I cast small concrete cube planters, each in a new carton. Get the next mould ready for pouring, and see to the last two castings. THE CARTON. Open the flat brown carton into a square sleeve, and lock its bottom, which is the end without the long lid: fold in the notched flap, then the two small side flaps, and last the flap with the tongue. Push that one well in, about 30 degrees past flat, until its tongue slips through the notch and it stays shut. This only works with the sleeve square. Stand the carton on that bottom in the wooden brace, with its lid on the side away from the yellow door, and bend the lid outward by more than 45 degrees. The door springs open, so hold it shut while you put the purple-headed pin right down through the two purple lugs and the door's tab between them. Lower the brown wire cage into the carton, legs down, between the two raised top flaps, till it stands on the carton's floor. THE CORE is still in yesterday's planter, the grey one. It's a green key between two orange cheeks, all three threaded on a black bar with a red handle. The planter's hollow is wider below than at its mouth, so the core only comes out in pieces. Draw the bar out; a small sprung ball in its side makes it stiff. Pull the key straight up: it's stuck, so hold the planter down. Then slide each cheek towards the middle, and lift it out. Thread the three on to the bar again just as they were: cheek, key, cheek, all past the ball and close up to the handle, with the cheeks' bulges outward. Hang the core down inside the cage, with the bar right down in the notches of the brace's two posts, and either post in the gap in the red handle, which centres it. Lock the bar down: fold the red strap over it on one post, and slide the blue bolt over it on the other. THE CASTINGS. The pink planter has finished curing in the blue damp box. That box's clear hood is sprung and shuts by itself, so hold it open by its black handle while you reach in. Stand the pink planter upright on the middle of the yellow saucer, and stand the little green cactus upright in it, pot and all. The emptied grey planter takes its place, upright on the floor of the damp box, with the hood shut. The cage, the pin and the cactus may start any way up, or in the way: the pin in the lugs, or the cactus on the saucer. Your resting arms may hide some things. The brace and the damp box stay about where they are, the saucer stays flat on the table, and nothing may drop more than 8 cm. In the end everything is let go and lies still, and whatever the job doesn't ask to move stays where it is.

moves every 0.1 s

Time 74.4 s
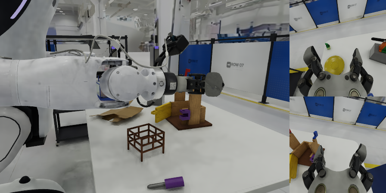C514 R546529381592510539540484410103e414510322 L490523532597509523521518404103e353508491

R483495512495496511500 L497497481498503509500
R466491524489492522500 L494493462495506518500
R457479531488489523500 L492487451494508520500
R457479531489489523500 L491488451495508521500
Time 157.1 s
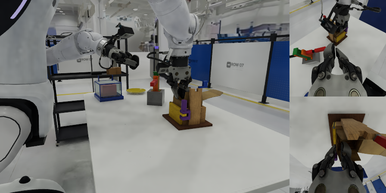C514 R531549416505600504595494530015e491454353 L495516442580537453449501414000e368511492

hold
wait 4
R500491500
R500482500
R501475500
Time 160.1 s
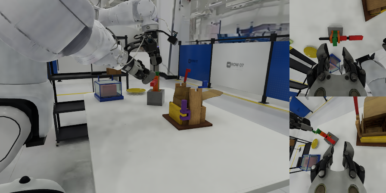C514 R506531441566542563536555425033e462492321 L516523479515598488473492404039e431462513

R491516504536517510505e447544503 Le501482505
R491518506537517510500e448541512 L502497505
R493521504537517511500 L502497504
R493523505537516510500
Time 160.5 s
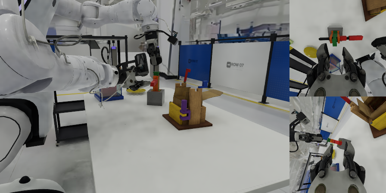C514 R503533445576515563513592462037e444507326 L516522479515598489473493404039e431458514

R493522505536516510506 Le501485503
R493523506536516510506 Le501482503
R497516503520510506500e474514527 L502496505
R499510500504503502500e487505509 L502497503
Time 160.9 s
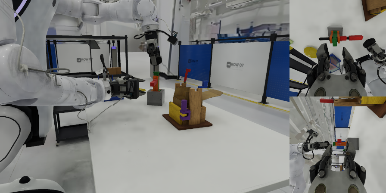C514 R501538446585500552500600499042e433515338 L516522479515598489473493404039e432454515

R502502497
hold
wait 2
L501509501
L502517501
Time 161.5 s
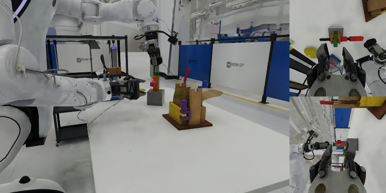C514 R501538446585500552500600499042e432515338 L517524480516598489473494404039e432454514

L500521500
L499515498
L500512498e503496498
L501511498e503494498
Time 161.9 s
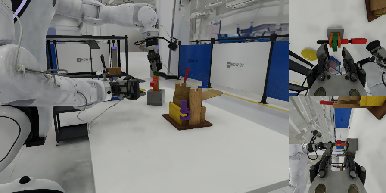C514 R501538446585500552500600499042e432515338 L517530480515598489474493404039e432456514

L502508500
L503506499
L502507498
L500509498
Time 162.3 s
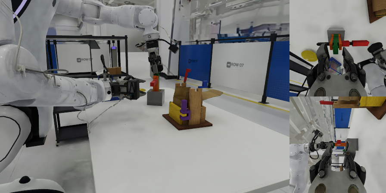C514 R501538446585500552500600499042e432515338 L518532480516598489474493404039e433456513

L500509498
L500507498500500500461
L500504499500500500461e501497499
L499502499500500500473e501496500
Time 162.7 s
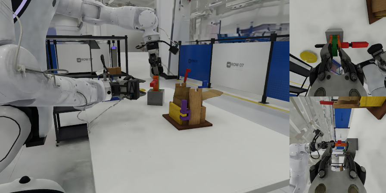C514 R501538446585500552500600499042e432515338 L518534479516598488474493404016e433456512

L498502502501500501483
L498502500500500501486
L498502500500500501486
L498502500500501501486
L498502500
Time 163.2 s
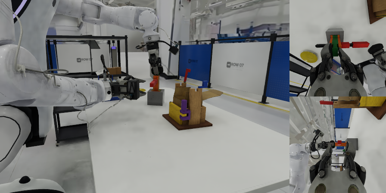C514 R501538446585500552500600499042e432515338 L518534480516598488473493404015e434455512

L498502500
L498502500
L498502500
L498502499
L499502499
L499501500
L498501500
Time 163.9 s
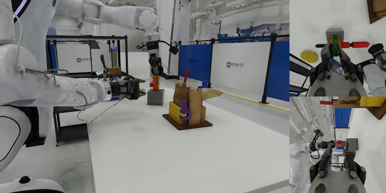C514 R501538446585500552500600499042e432515338 L518534480516598488473493404015e433455512

L498502500
L499502500
L499501500
L499501500
L499502500
L492495500500496500490
L486489500500493500490
L475490502500487500490
L470491504500481498490
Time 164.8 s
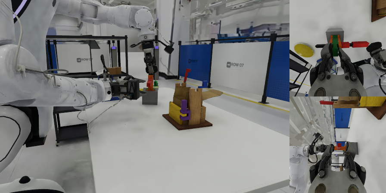C514 R501538446585500552500600499042e432515338 L510532481516598492489494401015e429455517

L468495503499482498490
L470498503499483498490
L484502501499490499490
L496506500
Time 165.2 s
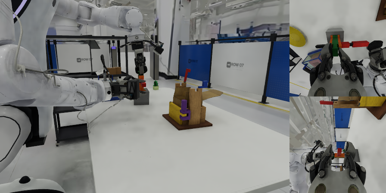C514 R501538446585500552500600499042e432515338 L500534482517598494508493401015e422456523

L503503500
L503500500
L503500500
L502500500
L502500500
L502500500
L502500500
L502500500
L502500500
L502500500
L502500500
L502500500
L502500500
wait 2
R498501514
R496501526500498500500
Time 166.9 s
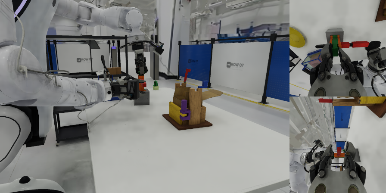C514 R501538449585500552500600499042e432515340 L500534482518598494508493401015e422456523

R497499522
R499500517
R498501518
R497500519
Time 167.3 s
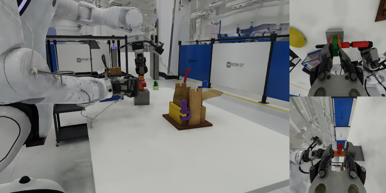C514 R500538457584500554500600499042e432516347 L500534482518598494508493401015e422456523

R499501510
R500500508
R500500509
R499499510
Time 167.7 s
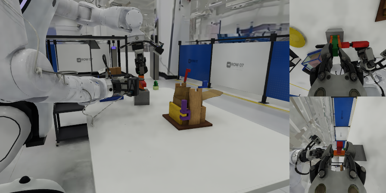C514 R500538461584500554500600499042e432517351 L500534482518598494508493401015e422456523

R499500508
R499500508
R499500508
R499500507
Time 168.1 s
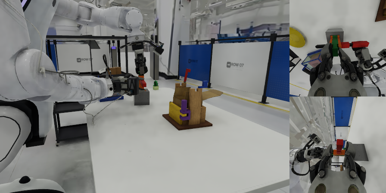C514 R500538463584500554500600499042e432517354 L500534482518598494508493401015e422456523

R500500504499499500460
R500500501500499500460
R500499500500500500471e496501500
R499500501500500500483e495501501
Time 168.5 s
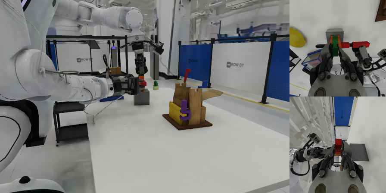C514 R500538464584500554501600499018e432517354 L500534482518598494508493401015e422456523

R499501500500500501483
R500501500500500500483
hold
hold
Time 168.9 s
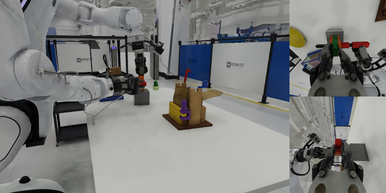C514 R500538464584500554501600499018e431517354 L500534482518598494508493401015e422456523

hold
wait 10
R501500493
R502500487
R502501483
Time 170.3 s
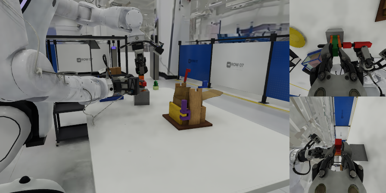C514 R500538462584500554501600499018e432517351 L501534482518598494508493401015e422456523

R503501482
R504500481
R504500481
R505500477
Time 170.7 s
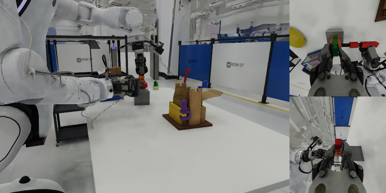C514 R501538456584500554501600499018e432516346 L501534482518598494507492401015e422456523

R506500473
R507500468
R506499466
R506501469499500504490e493494472
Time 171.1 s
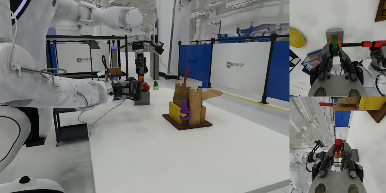C514 R503539443584501554500600498018e432514335 L501534482518598494507492401015e422456523

R505503474499500508490e492494475
R504506482498501519490
R502505490497501527490
R501500495497500529490
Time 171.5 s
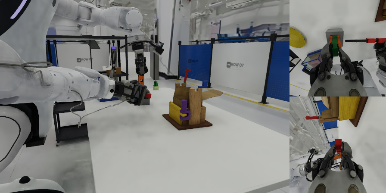C514 R504546436579532552467594492018e430512327 L501534482518598494507492401015e422456523

R503500495497500529490
R504500496498500529490
R506500496498501528490e500506515
R507501496497501528490e500509525
